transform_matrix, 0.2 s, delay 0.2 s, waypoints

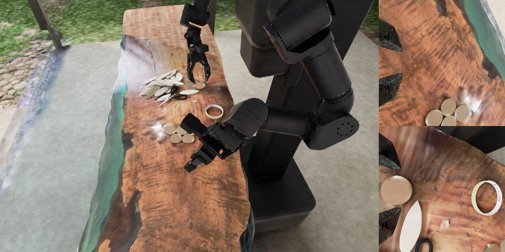R 124 -300 23, -11 42 -90, 97 23 -1, 64. L 279 252 113, 37 -31 -88, -64 -77 0, 40. Camera 371 778 917, -11 -65 -75, -99 17 0
right matrix: -0.206 0.973 -0.107 0.124 0.877 0.231 0.420 -0.300 0.434 -0.007 -0.901 0.023; gripper: 0.064
left matrix: 0.669 -0.644 0.372 0.279 -0.565 -0.765 -0.308 0.252 0.483 -0.004 -0.876 0.113; gripper: 0.040

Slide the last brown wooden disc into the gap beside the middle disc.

right matrix: -0.199 0.975 -0.096 0.125 0.880 0.221 0.420 -0.298 0.431 -0.001 -0.902 0.010
left matrix: 0.668 -0.646 0.370 0.279 -0.567 -0.763 -0.309 0.252 0.482 -0.004 -0.876 0.113; gripper: 0.039
